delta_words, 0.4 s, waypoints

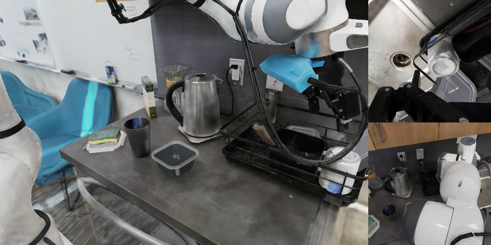R 304 262 477, 29 96 4, -16 1 99, 88. Camera 506, -2 46 89, 100 5 0

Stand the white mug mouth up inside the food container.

R right 44 down 23 away 11 cw 4 open 1
